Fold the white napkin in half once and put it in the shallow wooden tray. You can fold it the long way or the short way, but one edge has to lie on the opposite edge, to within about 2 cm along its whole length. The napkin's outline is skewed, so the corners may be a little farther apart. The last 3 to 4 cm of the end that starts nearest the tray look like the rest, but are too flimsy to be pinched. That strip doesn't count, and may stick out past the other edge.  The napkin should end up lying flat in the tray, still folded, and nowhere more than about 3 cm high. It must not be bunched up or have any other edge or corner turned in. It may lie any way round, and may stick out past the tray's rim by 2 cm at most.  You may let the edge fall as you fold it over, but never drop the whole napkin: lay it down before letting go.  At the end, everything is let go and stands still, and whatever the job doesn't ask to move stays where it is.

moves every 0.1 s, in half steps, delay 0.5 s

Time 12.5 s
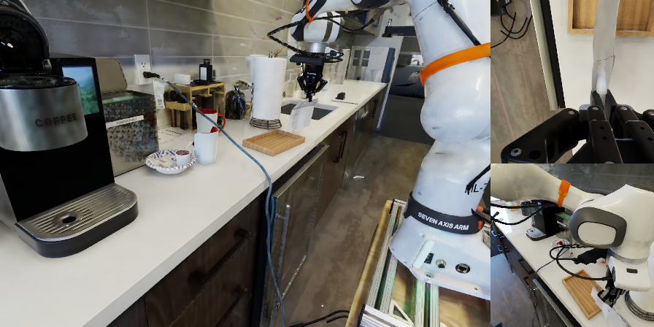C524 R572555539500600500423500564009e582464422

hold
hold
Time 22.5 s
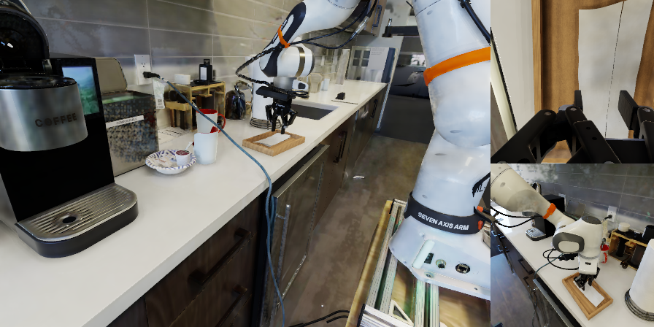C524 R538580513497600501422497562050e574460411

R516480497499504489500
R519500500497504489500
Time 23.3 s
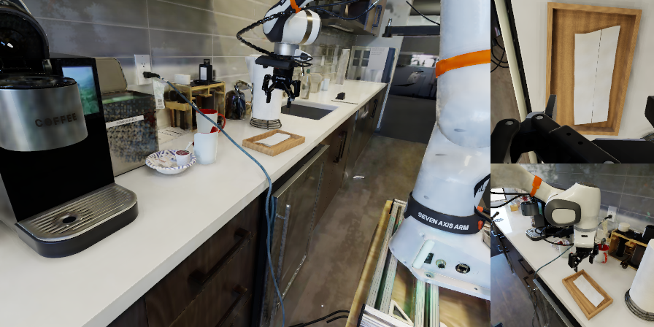C524 R535558508496600500421496561088e581453402

R515502505499504489500
R511502505500504492500
R506500508500502494500
R501500509
R500498508
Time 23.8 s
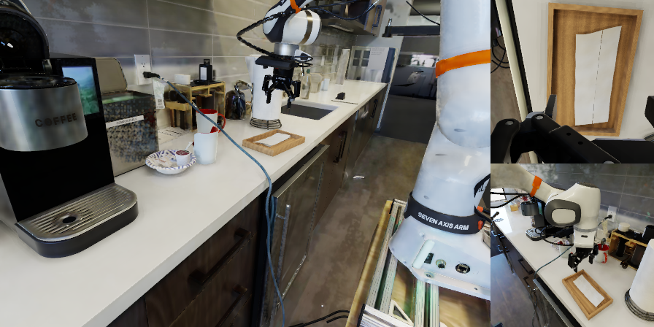C524 R536559507496600500421497561088e581453402

R500498508
R497496510
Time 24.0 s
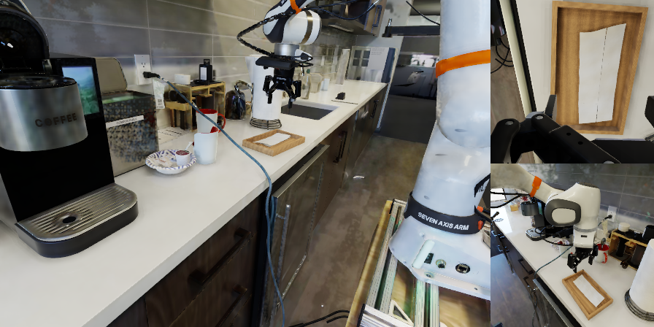C524 R537559507499600500422499562088e581453402

R497496510
R497496510
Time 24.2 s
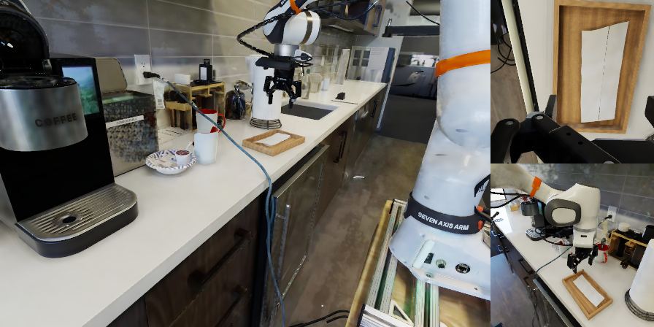C524 R537559507499600500422500562088e581453402

R499496510
R499498510
R500498508
R498498508
R498498506
R498498506
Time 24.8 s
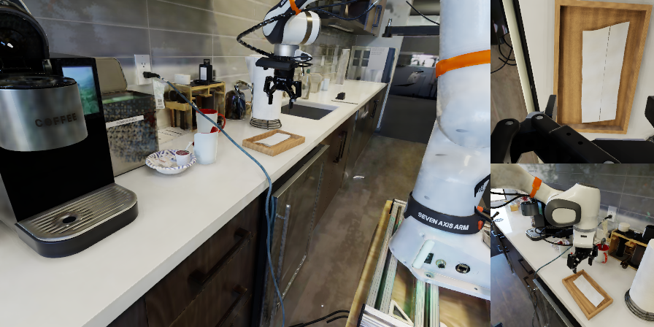C524 R537559507499600500422500562088e581453402

R498498506
R500498506
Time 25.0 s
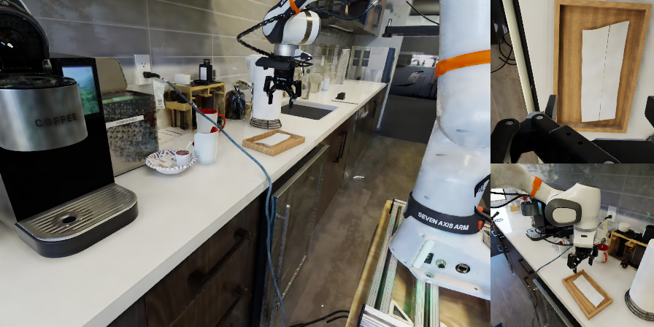C524 R537559507500600500422500562088e581453402

R500498506
R498498506
R499500504
R499500504
R499500504
R499500504
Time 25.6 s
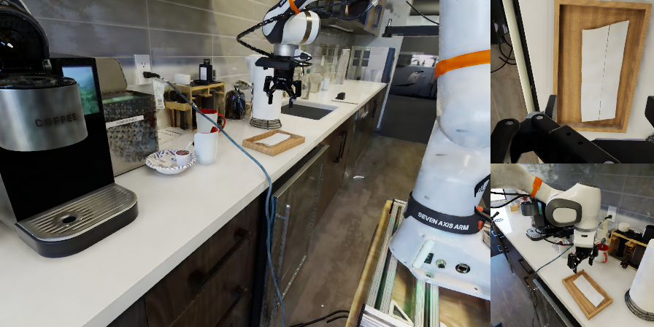C524 R537559508500600500422500562088e580453403

R499498504
R499498504
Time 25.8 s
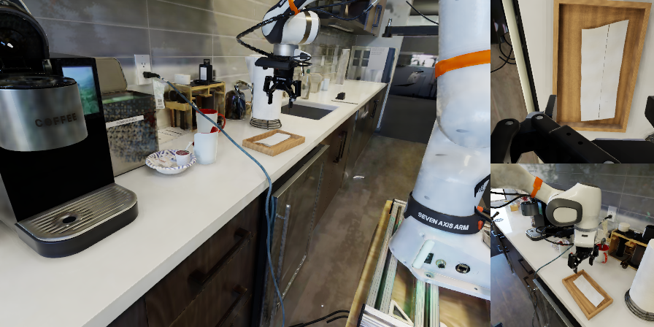C524 R537559508500600500422500562088e580453403

done
